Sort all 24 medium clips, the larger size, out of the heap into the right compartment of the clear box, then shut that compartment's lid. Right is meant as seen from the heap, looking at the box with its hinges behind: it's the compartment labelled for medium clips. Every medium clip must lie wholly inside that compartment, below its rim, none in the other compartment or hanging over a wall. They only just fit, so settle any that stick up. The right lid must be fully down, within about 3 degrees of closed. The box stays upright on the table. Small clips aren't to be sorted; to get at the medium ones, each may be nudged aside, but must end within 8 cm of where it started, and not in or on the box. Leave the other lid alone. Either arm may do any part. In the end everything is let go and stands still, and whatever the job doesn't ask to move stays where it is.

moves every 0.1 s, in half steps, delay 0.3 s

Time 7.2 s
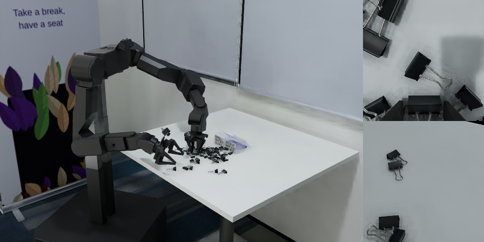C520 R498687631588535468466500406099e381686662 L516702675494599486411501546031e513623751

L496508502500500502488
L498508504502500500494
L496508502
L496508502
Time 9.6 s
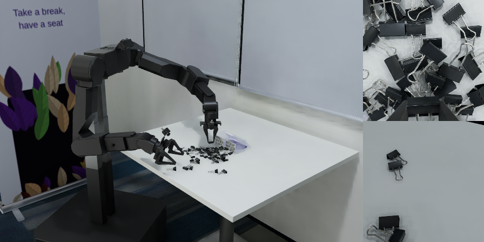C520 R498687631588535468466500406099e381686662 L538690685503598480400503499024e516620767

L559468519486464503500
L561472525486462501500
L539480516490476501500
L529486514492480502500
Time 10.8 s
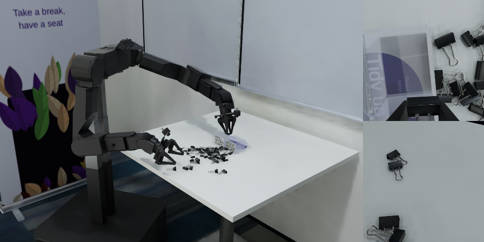C520 R498687631588535468466500406099e381686662 L560683693516594469414497448024e516621775

L520494499494490502500
L512492493494494502500
L505490490494496500500
L501488490
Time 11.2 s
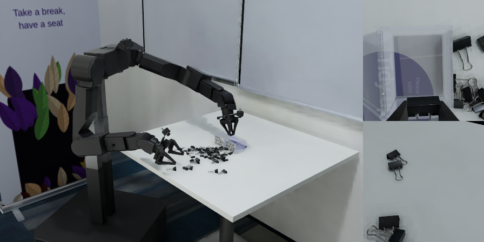C520 R498687631588535468466500406099e381686662 L563685695517594470417497444024e515622775

L499488490
L501486490
L502484492
L502488492
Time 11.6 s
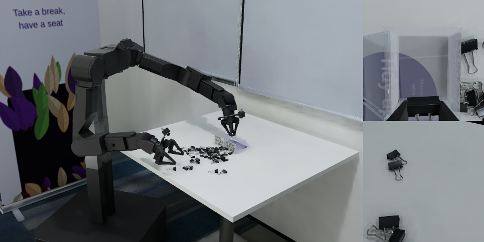C520 R498687631588535468466500406099e381686662 L564686696517594470419496442024e515622775

L502492494
L500492496
L500494496
L500496498
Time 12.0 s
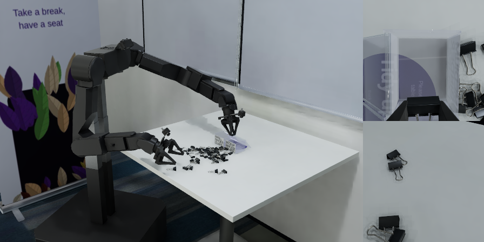C520 R498687631588535468466500406099e381686662 L564685695517593468419495441024e515622773

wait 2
L511502481
L522506465
L532506454
L540502462
L533504488504496498500
L523504509506494498500
L513504515
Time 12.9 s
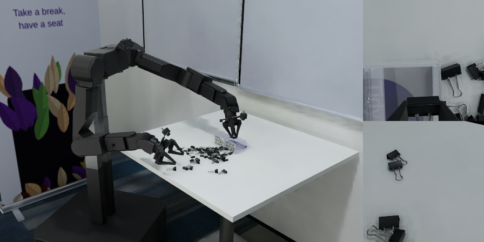C520 R498687631588535468466500406099e381686662 L566685686516593466418493444024e515622766

L511504513
L511502513
L511502515
L508510508
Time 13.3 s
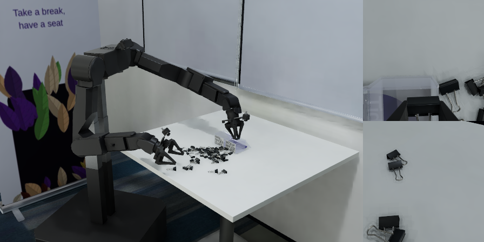C520 R498687631588535468466500406099e381686662 L568685683516593466418493443024e515620760

L508522504
L506530502
L500534496
L495532490
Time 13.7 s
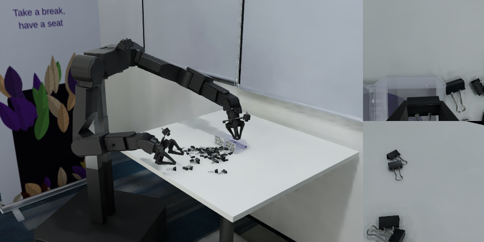C520 R498687631588535468466500406099e381686662 L570687685517593467419494442024e515620759

L494534494
L494534502
L490536507
L488536509504500504514
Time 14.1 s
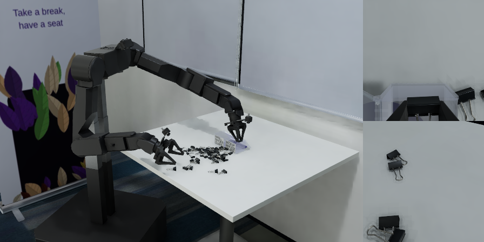C520 R498687631588535468466500406099e381686662 L572688683519592466419495442024e515620756

L487536511504500504505
L487534511506500504500
L487534513506500504500
L487526513504500506500
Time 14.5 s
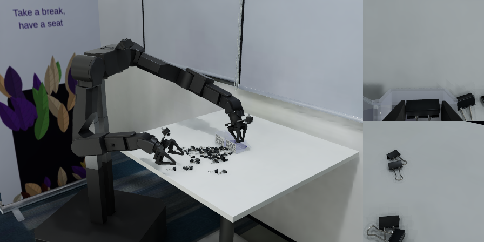C520 R498687631588535468466500406099e381686662 L572689682519592465419494442032e514620755

L487518517504500506500
L487504519
L485492519
L479468519504510500500
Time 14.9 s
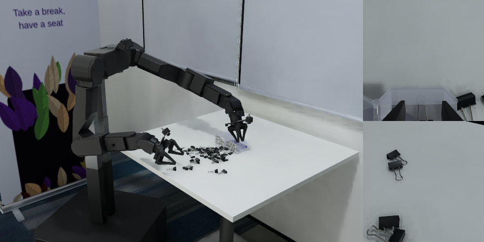C520 R498687631588535468466500406099e381686662 L572689682519592466419495442028e514620755

L469452518504518498500
L460466504506530496506
L460482496510540493506
L460500496514540495500
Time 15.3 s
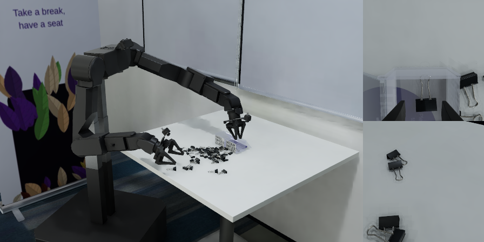C520 R498687631588535468466500406099e381686662 L569686687516594470417496444028e515620761

L458506496512540497500
L462504498512538495500
L464500498512538495500
L462500498512540497500
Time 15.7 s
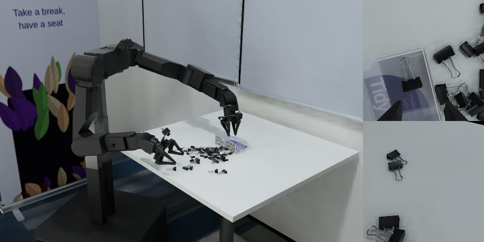C520 R498687631588535468466500406099e381686662 L560684688510596473405501470034e517617765

L464500500510538497500
L464502500510538497500
L462504498510540497500
L462502496508540498500
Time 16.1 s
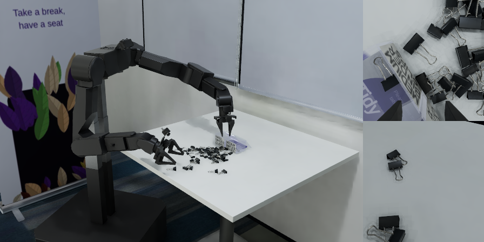C520 R498687631588535468466500406099e381686662 L554684688505597477400504494034e517615764

L459502490508540500500
L457502490508542502500
L460502492508540502500
L466502496506538500500
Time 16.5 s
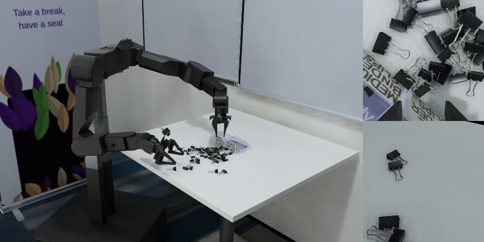C520 R498687631588535468466500406099e381686662 L547685690500599483403504522034e517612763

L468504498506538500500
L466504496506536502500
L470502492504530502500
L478500495502524502500
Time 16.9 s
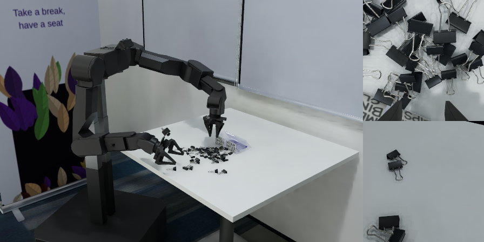C520 R498687631588535468466500406099e381686662 L539685689495599488414501550034e517610759

L490500499502512500500
L492500496502510500500
L486500497502516502500
L484500495502518500500
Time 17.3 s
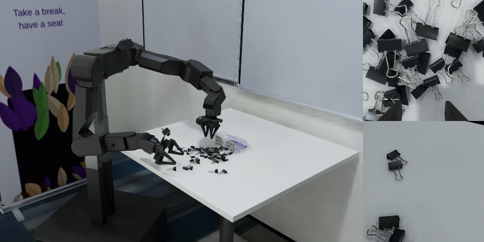C520 R498687631588535468466500406099e381686662 L534686689491599492425499566034e517609756

L484500495502516500500
L482498493500516502500
L487498491500510500500
L491496488e499488490
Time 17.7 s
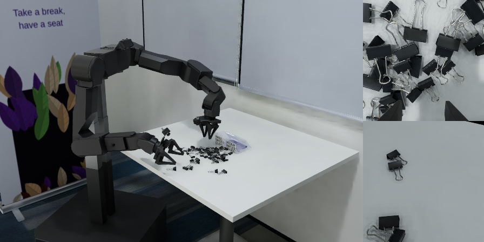C520 R498687631588535468466500406099e381686662 L531687690489599495432496574034e516609754

L493496490e500488492
L496496496
L492500494
L490502495
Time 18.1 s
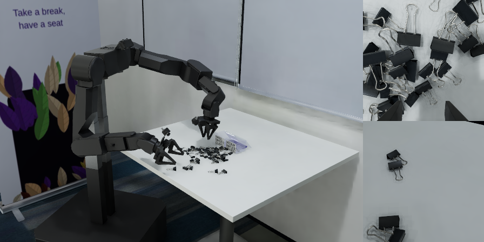C520 R498687631588535468466500406099e381686662 L531687689489599495435496576034e516609753

L492502494
L492502496
hold
hold
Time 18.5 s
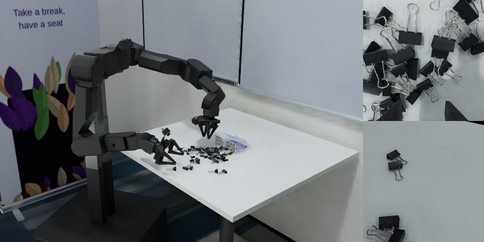C520 R498687631588535468466500406099e381686662 L531686689489599495436497576034e516608753

hold
hold
L488502503500516502500
L476504503502528506500
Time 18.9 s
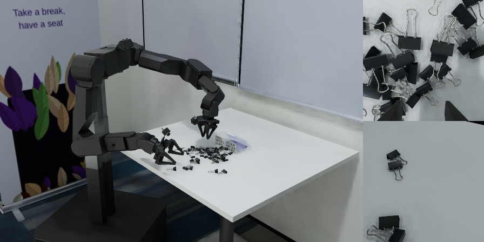C520 R498687631588535468466500406099e381686662 L530686689489599495436497577034e516608752

L473498491498520506500
L477504483496514504500e497490482
L482512493498512504500e497484484
L494512506504512498500
L498502498500508498500
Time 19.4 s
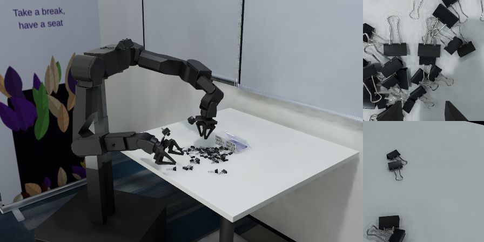C520 R498687631588535468466500406099e381686662 L525687688483599496448495585034e516608751

L494504496500508500500
L490508497500510500500e497478480
L490504495500506500500e497472478
L500496504504506496500
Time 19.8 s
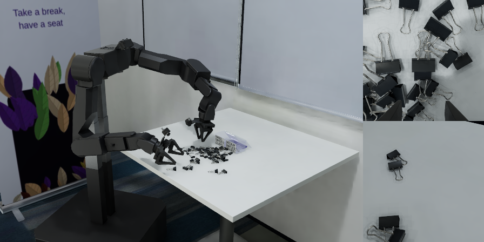C520 R498687631588535468466500406099e381686662 L524690689485599499454494589034e516607749

L506492498
L504496500
L504496500
L506496500
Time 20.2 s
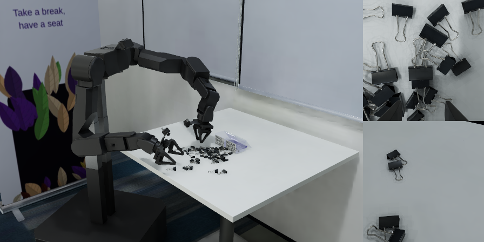C520 R498687631588535468466500406099e381686662 L522691689484599500457493590034e515604747

L504496500
L504498500
hold
hold
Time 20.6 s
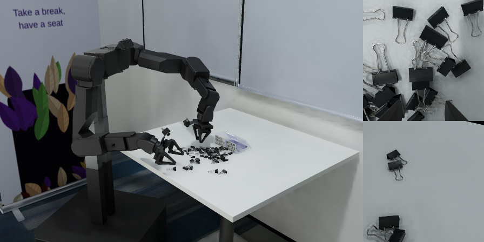C520 R498687631588535468466500406099e381686662 L522691689484599499457493590034e515604747

hold
L493512474498492498489
L487522453494484496489
L482522459494488500494
L480528471496490504500
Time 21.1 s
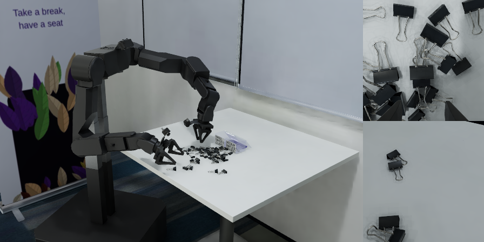C520 R498687631588535468466500406099e381686662 L523691688487599499455495589029e515605746

L486524471496486502500e491512476
L488522471496486502500e491510476
L489520479500494498500
L497514486498494500500
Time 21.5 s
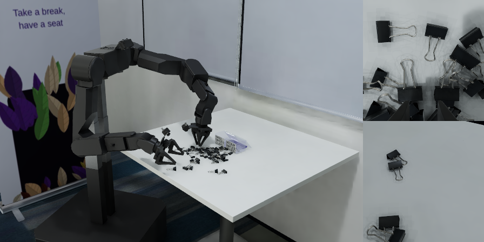C520 R498687631588535468466500406099e381686662 L521694680488599494449499586022e514607742

L492520496500496504500
L492526500
L492526498
L492528502
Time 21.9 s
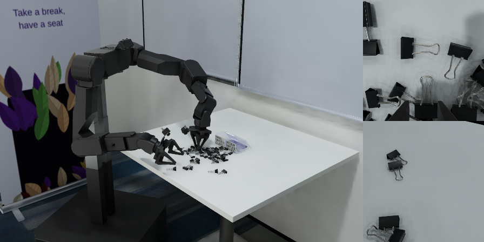C520 R498687631588535468466500406099e381686662 L520695676489599492445501584022e512608739

L494526502
L494524502
L494518500
L494514502
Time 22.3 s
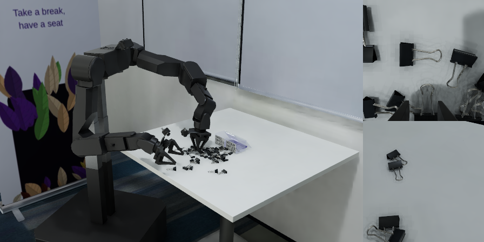C520 R498687631588535468466500406099e381686662 L519698675489599492445501584022e512609738

L496512502
L494512502
L496512504
L496512502
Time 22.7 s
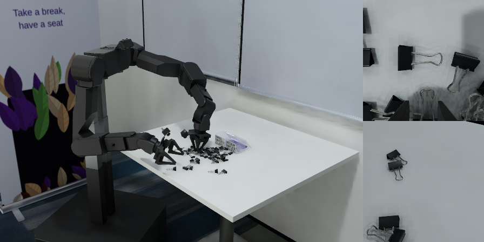C520 R498687631588535468466500406099e381686662 L519699675489599492445501583022e512610737

L496508502
hold
hold
hold
L496504498
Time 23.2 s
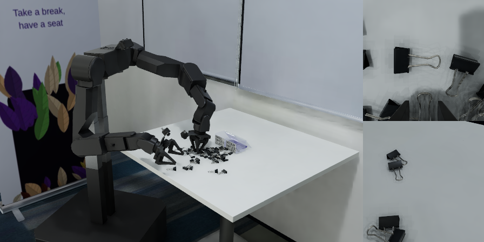C520 R498687631588535468466500406099e381686662 L519701675488599492444500583022e511611737

L494506498498498502500
L494510498
L496510500
L498508500
L502506500
L502504500
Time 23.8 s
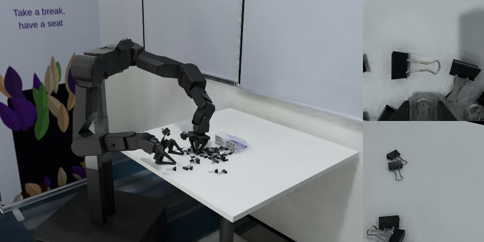C520 R498687631588535468466500406099e381686662 L518702675487599491444500583022e511612737

L502504500
L502502500500500498483
L502502500500500498483
L500502500500502500494
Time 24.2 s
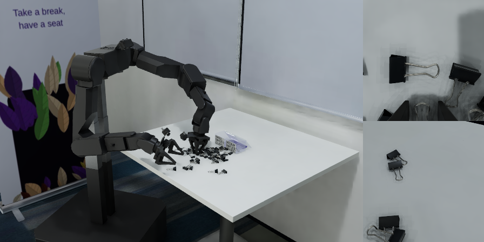C520 R498687631588535468466500406099e381686662 L518703675487599491444500583022e511612737

hold
hold
hold
L502492500
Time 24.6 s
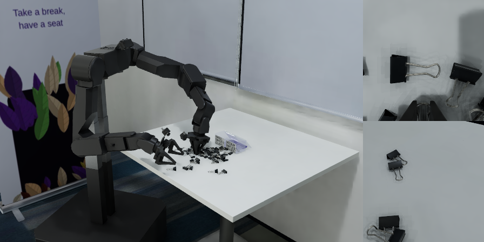C520 R498687631588535468466500406099e381686662 L518703675487599491444500583010e511612737

L502480502
L508450506
L510424505
L520406503
L518402499
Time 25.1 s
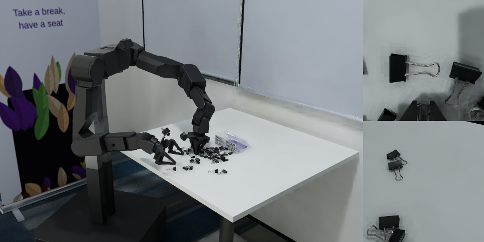C520 R498687631588535468466500406099e381686662 L516701676486599493444498583010e512610738

L506438496
L502470496
L502486498
L502488500
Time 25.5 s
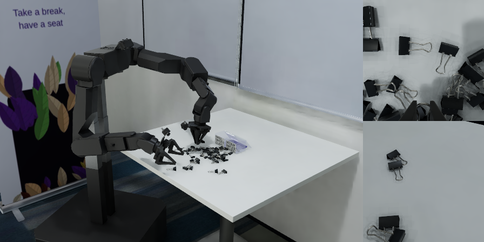C520 R498687631588535468466500406099e381686662 L519688676488599493444499583010e514604741

L502490500
L502488500
L502490500
L502494500
L500496498
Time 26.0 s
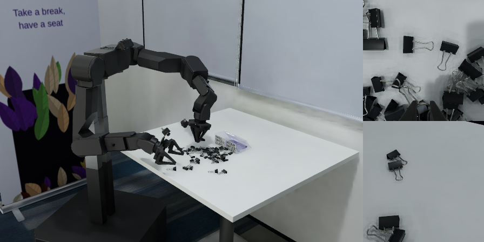C520 R498687631588535468466500406099e381686662 L519686676488599492444500583010e514602741

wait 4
L519496509494484496491
L535492518488468493491
L542494534486466493491
L534496532484468497491
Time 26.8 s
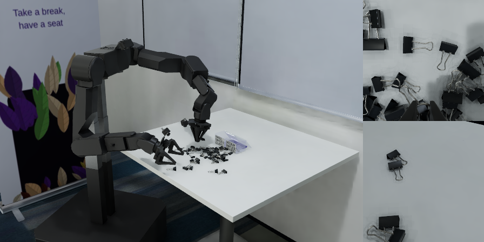C520 R498687631588535468466500406099e381686662 L520685675489599489441503580010e515602745

L521498523480470501491
L517504523480470501491
L517508527482468503491
L519506527482468505491
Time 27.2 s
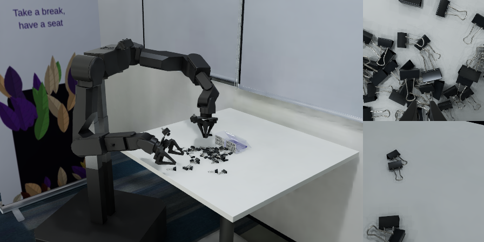C520 R498687631588535468466500406099e381686662 L530682680499597476424515563010e518602758

L523502523480470505491
L523504525478470505491
L523506527478468505491
L521508527478470507491
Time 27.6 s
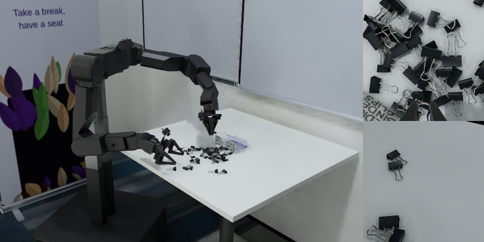C520 R498687631588535468466500406099e381686662 L538680686508592461410524537010e518607773

L521506523476472509491
L525504523476472509491
L527504527477472511491
L527506527475472511491
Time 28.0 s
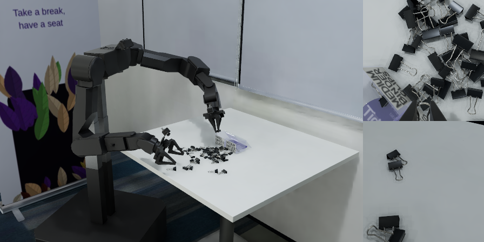C520 R498687631588535468466500406099e381686662 L546679690517584449404526511010e517611784

L531508526475472511491
L527508527475474513491
L517512519486484509491
L517512519488486509491
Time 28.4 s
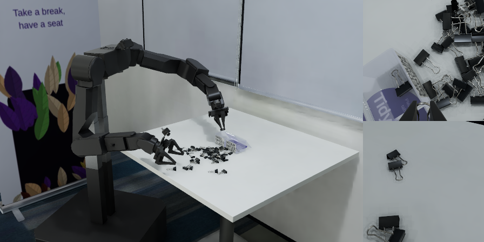C520 R498687631588535468466500406099e381686662 L553677695523574437403519487010e514615792

L521508515485484511491
L525514523486482509491
L519518521492486506491
L511522511494492506491
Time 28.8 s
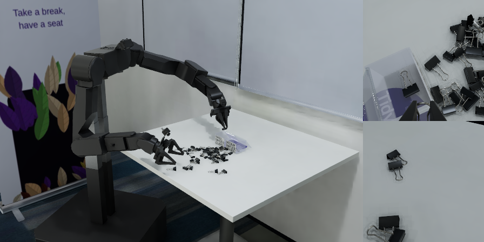C520 R498687631588535468466500406099e381686662 L556675696525567431404512477010e513618796

L510520501494492506491
L514522501494492508491
L512522499494492506491
L512524497494492506491
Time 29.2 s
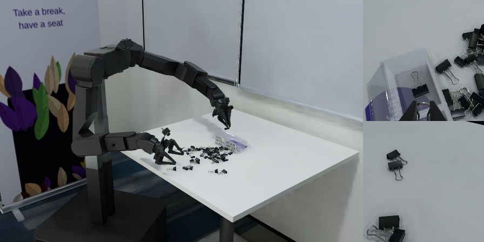C520 R498687631588535468466500406099e381686662 L561676699529563428406507468010e512620798

L504522492494496506491
L500522494498496506491
L498518496
L496516496
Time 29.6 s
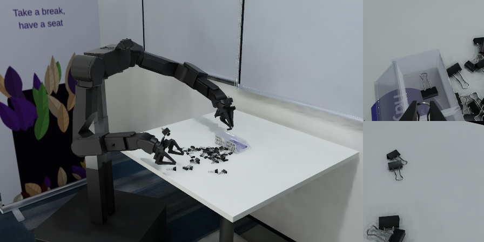C520 R498687631588535468466500406099e381686662 L564677699531560426407504464010e511621797

L494516494
L494516496
L494514494
L496512496
L498506498
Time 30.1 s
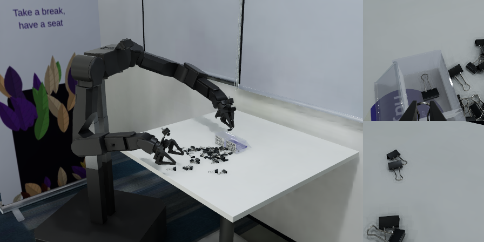C520 R498687631588535468466500406099e381686662 L564677699531560426407503463010e511622797

hold
hold
hold
hold
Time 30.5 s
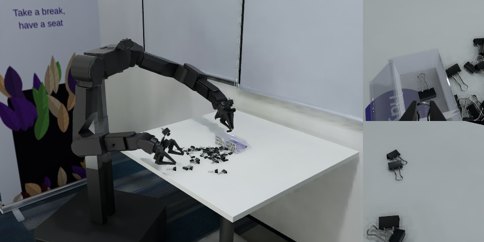C520 R498687631588535468466500406099e381686662 L563678698531560426407502463010e511623796

hold
L511506487508498496491
L523510473516494491491
L526508459519496487491
L526504457519498487491
L523498479511498489491
